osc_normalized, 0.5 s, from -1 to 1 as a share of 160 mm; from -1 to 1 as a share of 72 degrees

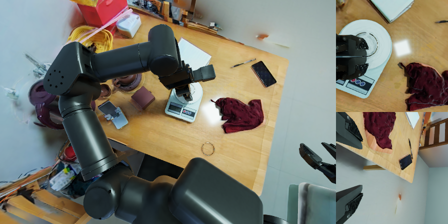R 371 -441 117, 74 32 -59, 38 -93 -4, 82. L 416 103 73, 16 -30 -94, -88 -48 0, 3. Camera 172 120 700, 20 8 -98, 34 -94 -1

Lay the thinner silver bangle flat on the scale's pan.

[0.000, 0.000, 0.000, 0.000, 0.000, 0.000, -1.00, 0.002, -0.003, -0.077, -0.001, 0.000, 0.000, 0.27]
